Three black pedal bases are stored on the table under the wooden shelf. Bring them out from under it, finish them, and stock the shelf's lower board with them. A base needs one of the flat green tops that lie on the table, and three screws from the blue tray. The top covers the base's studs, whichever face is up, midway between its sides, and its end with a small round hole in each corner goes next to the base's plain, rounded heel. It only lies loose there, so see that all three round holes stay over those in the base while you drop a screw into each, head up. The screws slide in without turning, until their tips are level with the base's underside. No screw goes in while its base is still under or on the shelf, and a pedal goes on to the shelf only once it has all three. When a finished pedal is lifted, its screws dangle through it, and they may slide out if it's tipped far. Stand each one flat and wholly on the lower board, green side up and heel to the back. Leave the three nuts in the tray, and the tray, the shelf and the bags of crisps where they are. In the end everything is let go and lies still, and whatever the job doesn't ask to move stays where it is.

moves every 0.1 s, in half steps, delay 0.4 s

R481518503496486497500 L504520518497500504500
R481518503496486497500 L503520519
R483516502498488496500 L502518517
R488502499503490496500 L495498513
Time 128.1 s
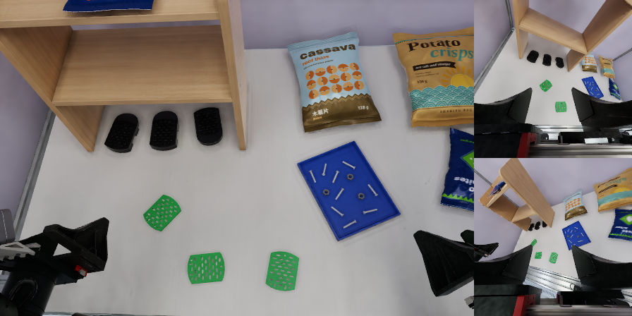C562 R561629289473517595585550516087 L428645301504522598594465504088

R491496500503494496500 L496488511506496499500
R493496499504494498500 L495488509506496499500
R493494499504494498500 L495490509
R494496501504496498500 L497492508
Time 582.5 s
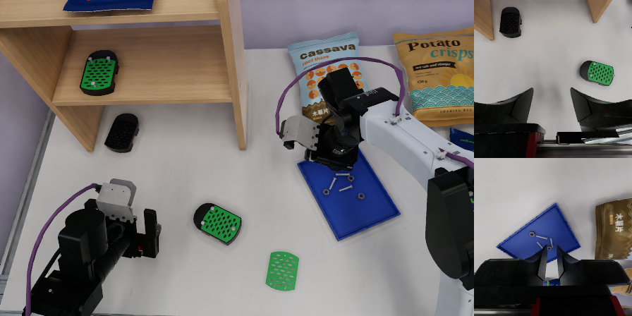C562 R541700351476596512518493598020 L436694318517555582598500480082

R535514472482494482500
R528514471483494484500
R527518473484496486500
R527520473484496486500
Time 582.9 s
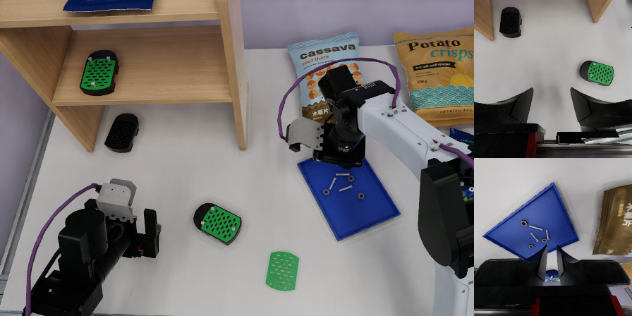C562 R548702353489599509514493599020 L436694318517555582598500480082

R525520474485496487500
R525520474485496487500
R521514474486496489500
R517512472485498492500
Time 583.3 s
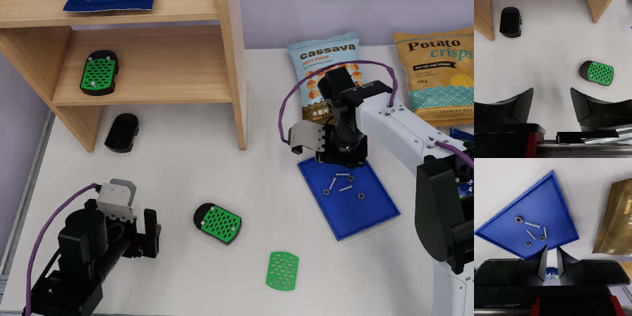C562 R550703353494600508512493599020 L436694318517555582598500480082

R515508472486498494500
R515506471487498495500
R513506471487498495500
R513506471487498495500
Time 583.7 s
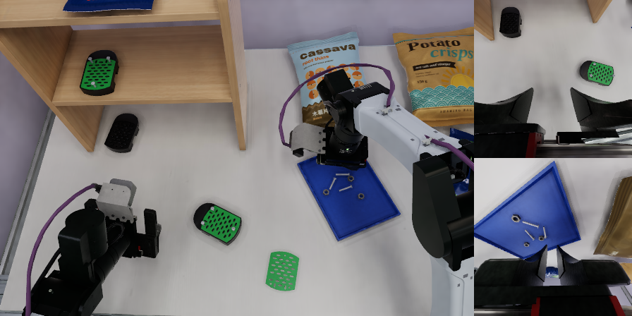C562 R552705353497600507510494599020 L436694318517555582598500480082

R511506472487498495500
R510506475489498496500
R508506480492500497500
R505504488495500498500
R503504492
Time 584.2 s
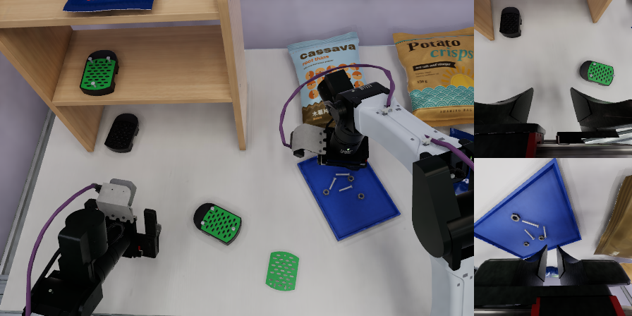C562 R552705353498600506510495599020 L436694318517555582598500480082

R502504495
R500504496
R501504497
R499504498
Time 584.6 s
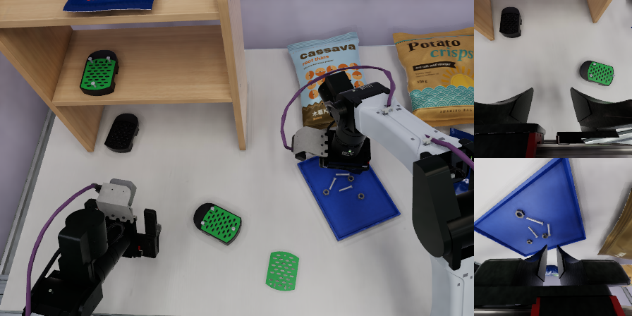C562 R553705351499600502509498600020 L436694318517555582598500480082

hold
hold
hold
R483506502500498500500 L521492501500488500500
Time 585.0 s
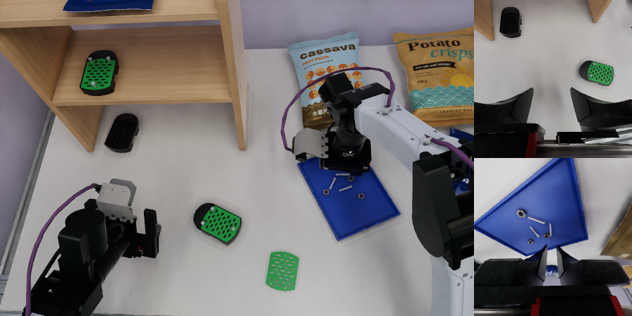C562 R553706350499600501509499600020 L436694318517555582598500480082

R470512502498496501500 L541486502501474502500
R459518502497494499500 L564488504503460501500
R449518505500494500500 L564484513508440498500
R451512509502494499500 L555486522513422498500
R461504512 L553486527520414495500
R475496517 L554482529524414495500
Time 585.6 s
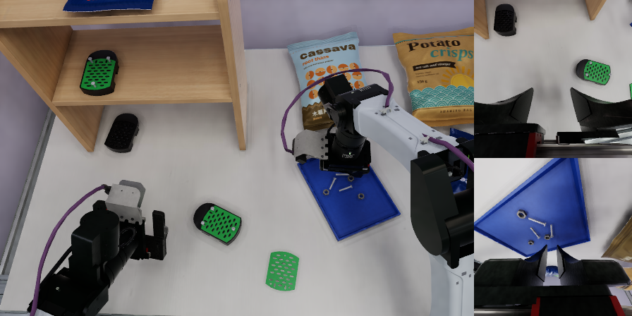C562 R553708350500600499509501600020 L441695316516557580598501479082

R478496515504502505500 L552486524524414495500
R478496515504500505500 L552480519525418497500
R478496515504500505500 L546482511522424500500
R480496514504500505500 L516484501518442505500
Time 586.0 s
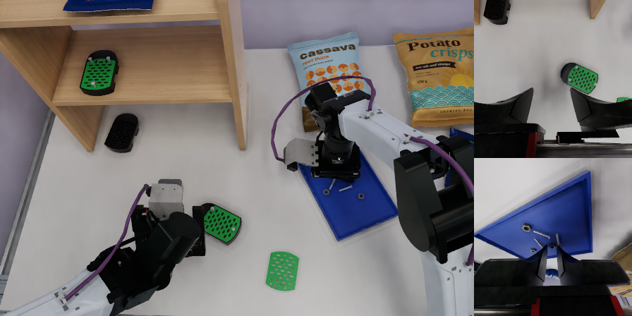C562 R550711348503600496506504600020 L456698316496561579600505501082

R480496514504500505500 L500484496516450510500
R481496511504500505500 L490484494513458514500
R483496506 L498484496512464514500
R487496502 L497486495510472515500
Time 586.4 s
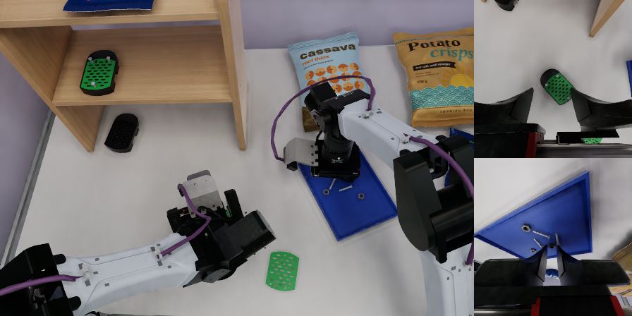C562 R549711349503600496506504600020 L472699319471558576594500535082

R492496502 L483480493508480516500
R496498502 L481484494506486517500
L481490494506490517500
L486496494504494518500
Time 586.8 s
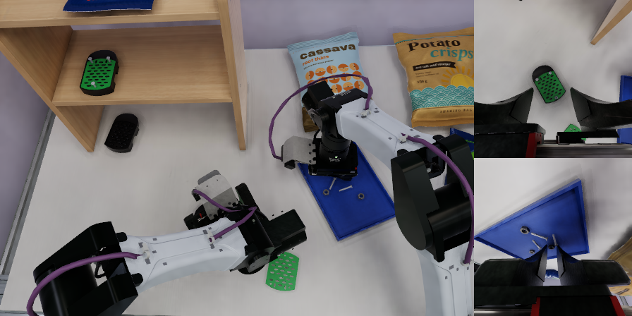C562 R548711350502600497506502600020 L478700319457556571584497554082

L488498495503494516500
L491496495503496516500
L493494495503496514500
L490492494503498514500
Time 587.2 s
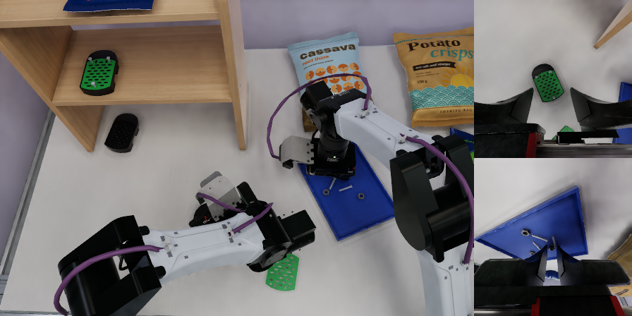C562 R547711350501600498506502600020 L479700319450555567579497561082

L485488492501500515500
L483486493501502515500
L483486493501502515500
L484486495501502515500
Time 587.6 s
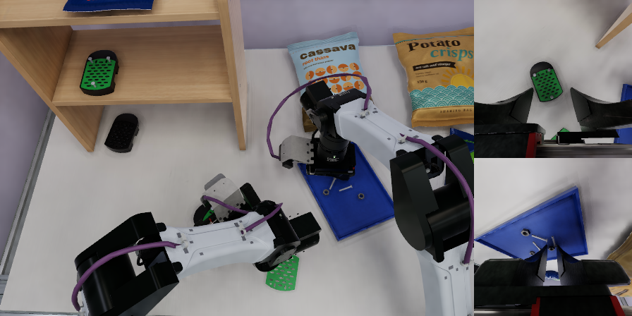C562 R547711350501600498506502600020 L480702319448554566577497564082

L484486495501502515500
L484486495500502513500
L486488498502502513500
L488490499502502508500
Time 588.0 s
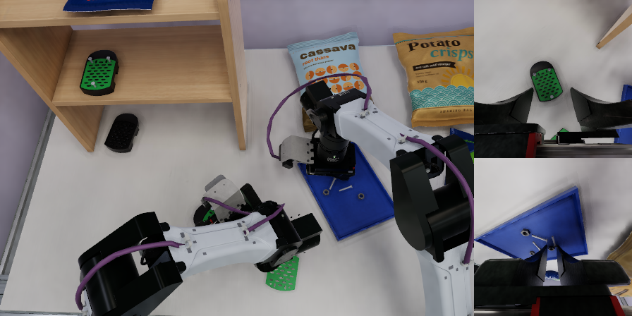C562 R547711350501600498506502600020 L480703319447554566576497564082

L494492501503502505500
L496496502
hold
hold
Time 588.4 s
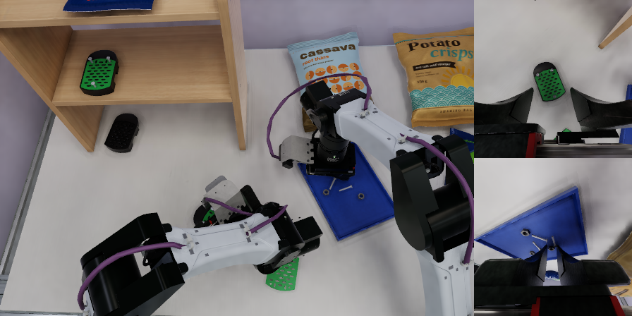C562 R547711350501600498506502600020 L479702318445552566577500564082

hold
hold
R494496501 L503518501496496495500
R486496503503496501500 L504534500492490493500
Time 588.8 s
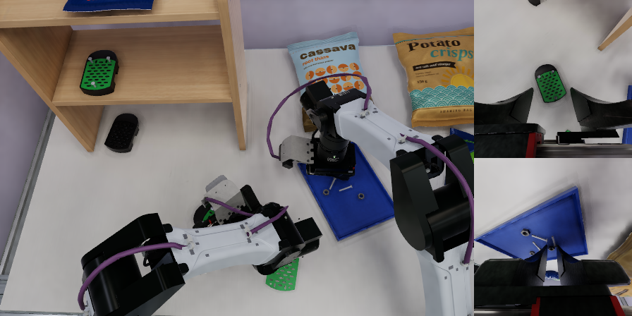C562 R547711350501600498506502600020 L478701318444550567577501564082

R483498506 L504546500492490493500
R481500507 L507556496492490493500
R485502505 L506554499494492492500
R489506501 L506550499496492491500
R496516491495498498500 L504538498494492492500
R497522488494498496500 L498530496494492492500
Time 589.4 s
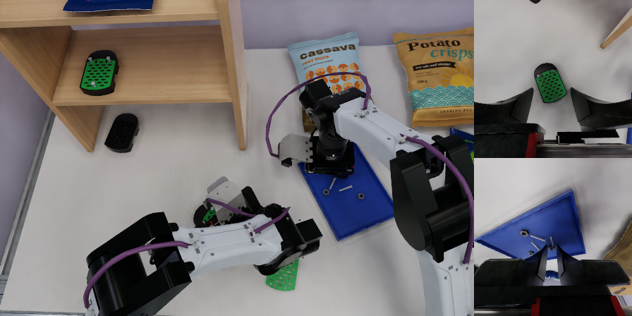C562 R546710351500600500505500600020 L478704318443550566577503564082

R497522488494498496500 L496522495493494495500
R496518491495498498500 L496518495493494495500
R496514491495498498480 L496518495493494495500
R498512492496498497480 L496518495495494494500
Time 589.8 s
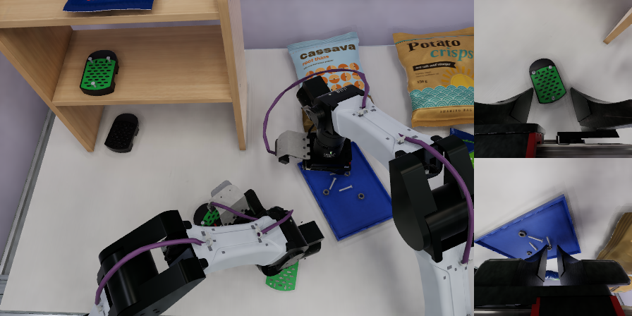C562 R545709353500600501505499600020 L479708319444550565576502565082

R496512493496498497489 L494516496496494495500
R496510493496498497494 L496512495496496497500
R498510492496498497495 L496506497
R498510492497498499495 L496504497
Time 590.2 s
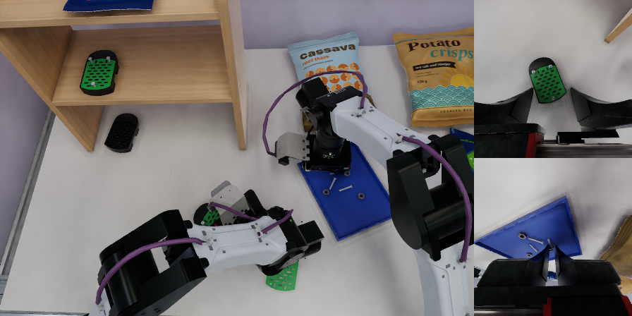C562 R544711353500600500505500600009 L480709319444552564576501565082

R498510492 L496502497
R498510492 L495500498
R498510492
R500510491
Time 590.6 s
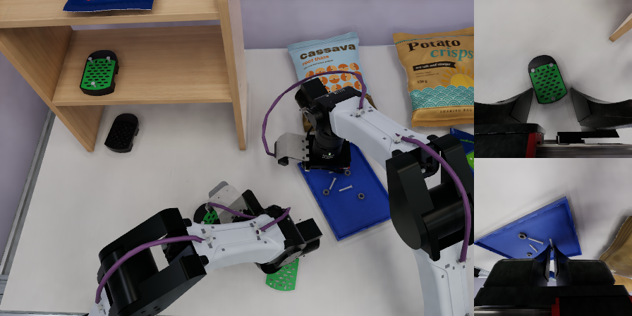C562 R544711353501600500504500600006 L480711318444554562574500567082

R500496491498500501494
R500484491501500502494
R513478498501494502494
R523474506504488503494
R530470512504484503494
R530472512504486503494
R532476511503488501494
R535480512501492502494
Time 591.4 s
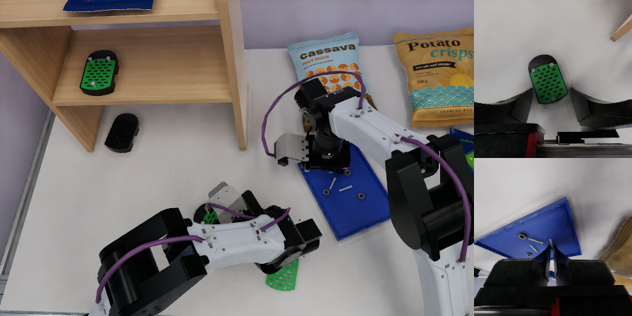C562 R544711353501600500503499600006 L479711318444554562574500567082

R540482514502492499494
R541486516499494498494
R541486516
R538492515
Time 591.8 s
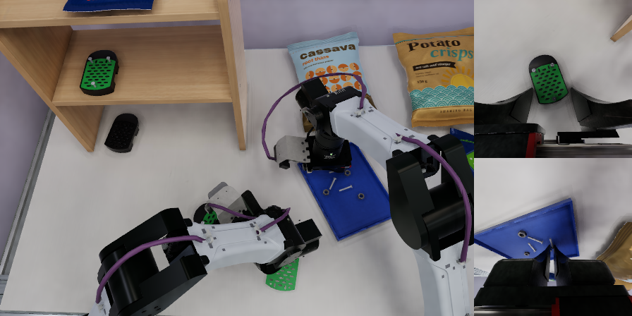C562 R544711353500600500495500600006 L479711318443554562574501567082

R530498512499500498494
R523500511
R523498511
R523498511
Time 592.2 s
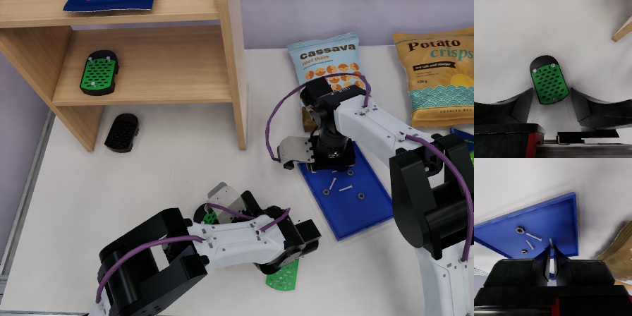C562 R546711354500600499492501600006 L479711318443554562574501567082

R523498511
R523498511
R523498511
R522498509
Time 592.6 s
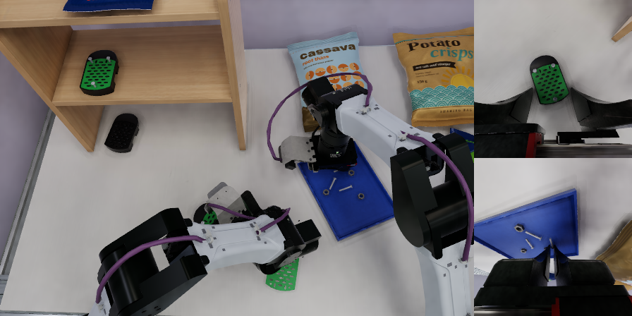C562 R547711354500600498491502600006 L479711318443554562574501567082

R518498509
R511498504
hold
hold
hold
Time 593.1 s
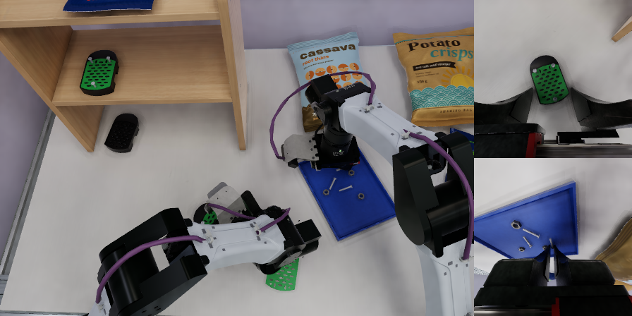C562 R549711355500600498492502600006 L479711318443554562574501567082

R497498508 L503500501500500500460
R498498514502502499494 L503500501500500500460
R496498520 L503500501500500500460
R496500520504502500494 L504500503501500497460
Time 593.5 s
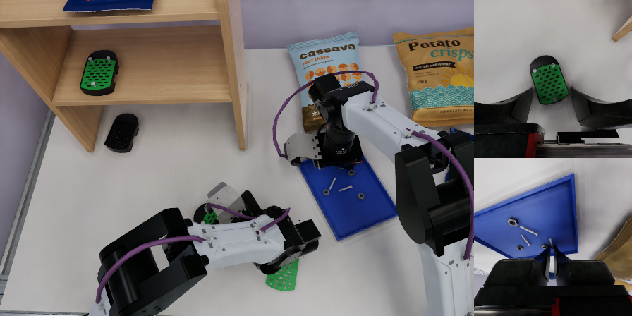C562 R550711355500600498492502600006 L479711318443554562574501567082

R496500520505502502495 L504500503501500497460
R495500518508502503494 L503500501
R495500518508502503514 L504500503
R495500518508502503508
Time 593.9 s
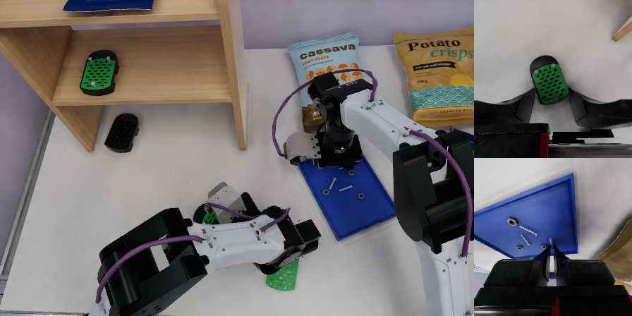C562 R550711355501600496492504600006 L478711318443554562574502567072

R495500518508502503507 L503500501
R496498515507502501500
R497498513505502502500
R496498511
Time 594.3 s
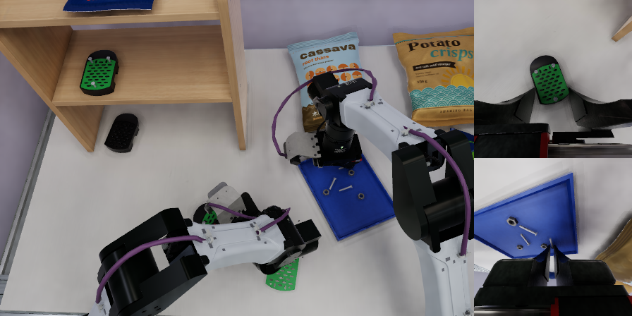C562 R550711356501600496492504600011 L478711318443554562574502567072

R497498508
R496496506
R497498504
R498498501 L502480499
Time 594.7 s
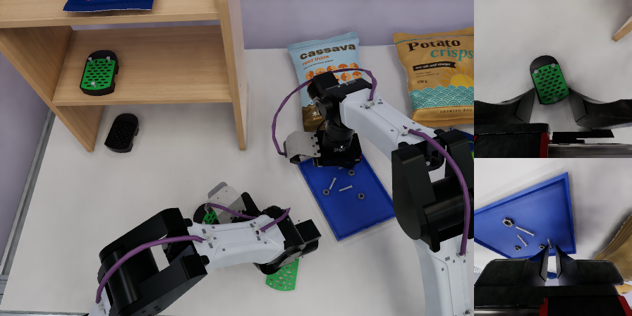C562 R550711357501600497492503600014 L478711318443554562574502567072

L502458499
R497486499503500501500 L495430503501504502490
R497476499505500502500 L490402507502508504490
R499472498 L488398508502510504490
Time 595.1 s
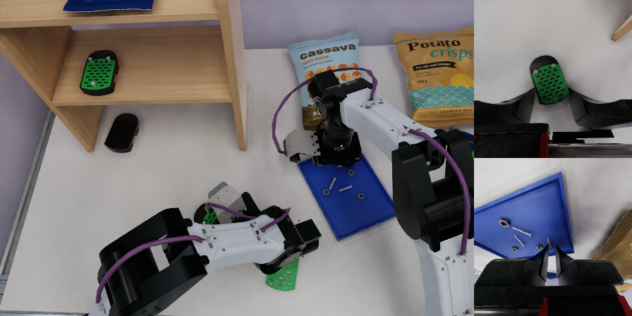C562 R550711358501600499492501600014 L479711318443554562575502567072

R499452498509500505500 L469398519507522510490
R497434499513500505500 L452406530511536519490
R490412485519510511500 L434406539517546525490
R482396469519520515500 L433404546519552526490
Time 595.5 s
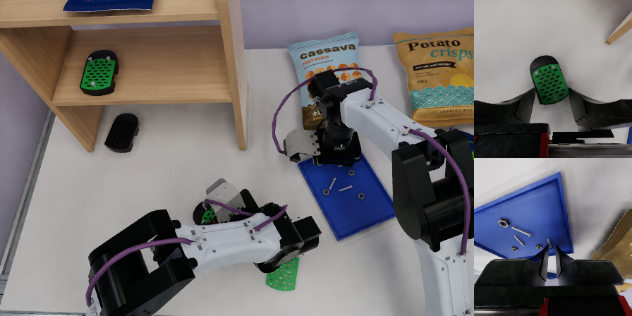C562 R550711358501600499493501600014 L479705318445555563576500565072

R472410447514534520508 L446402553523554524490
R462436436507544523508 L454404556527554523490
R466466439501536520506 L475424548523542520490
R456482433496538520505 L475430550525542519490
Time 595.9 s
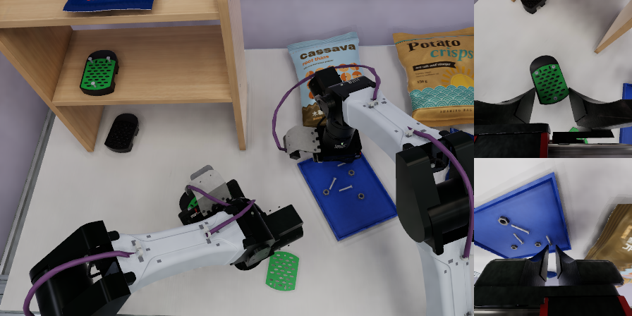C562 R550707359499600504495496600014 L471693320454552571584502554072

R450484429500540522505 L476434552525544519490
R444476423502546526508 L460430551527548518490
R439466421505550529505 L466412553528552511490
R448462448508540525500 L493420546525544506490
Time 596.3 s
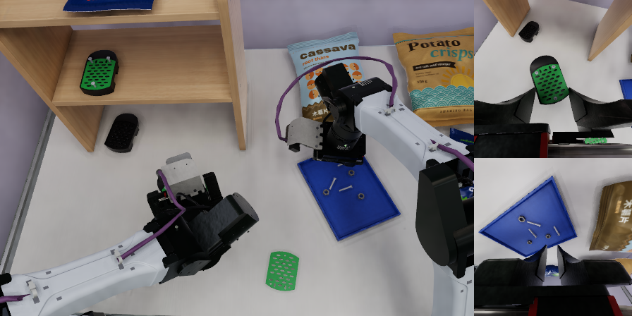C562 R548700353493599509514492599022 L462682326469544584595504532072

R449468447508540525506 L499422543524548504490
R450476444508542525505 L498428541523554506490
R460482446505534520500 L498444532518546505490
R453476445509536522505 L494430534522548500490
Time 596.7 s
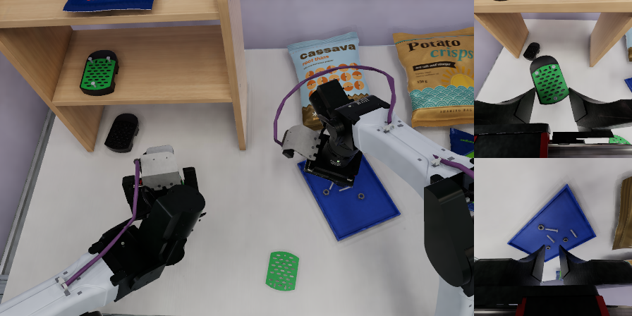C562 R543701342488599510534495594030 L451675331481534592598510516072

R449472447512540525505 L502424535524556499490
R458476451511534522500 L506438530520548499490
R456474450512536521506 L504424531523550497490
R455476453515540522506 L516414532525556497490
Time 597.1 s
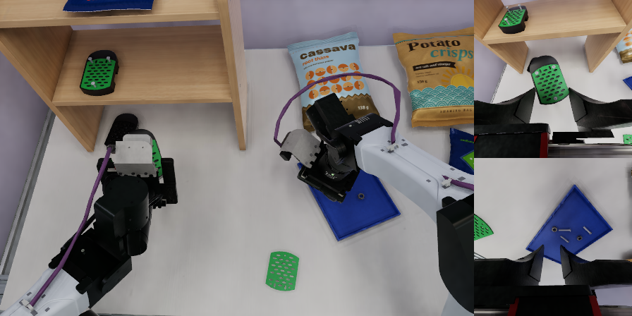C562 R539700335483597515552496585036 L444667336495528596599513501072

R465482455511536517500 L516412532524552495490
R464480449513540518505 L520392537529542495490
R458478451519546520505 L541384538527540496490
R458484438521552521508 L544402530524532495490
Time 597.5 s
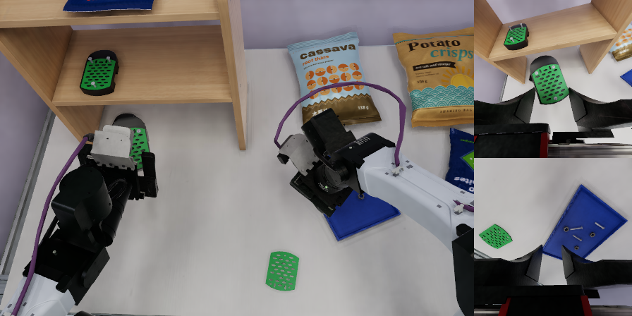C562 R534699328478595521566498575043 L439663340510525596598514486072

R454482433522556523505 L531420523520522495490
R454480442527560523509 L523444511516514497490
R457482448527564523506 L519450511516510497490
R461486448528566520509 L515450513516508497490
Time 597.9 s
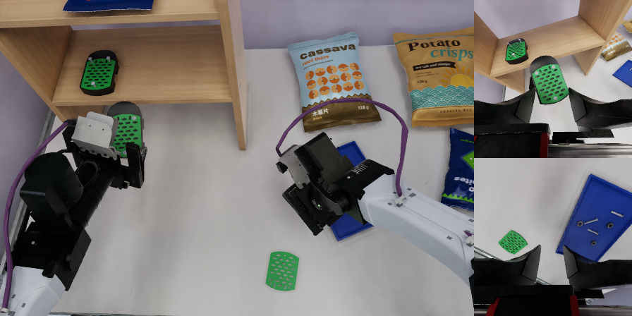C562 R529699319477593529578500563050 L437655345524521595595514473072

R465488446529566519505 L515450513515508495490
R469488446531568518509 L514452511515508495490
R474488452532566515506 L511458508513506496490
R490486471527556514500 L504474505510502497490
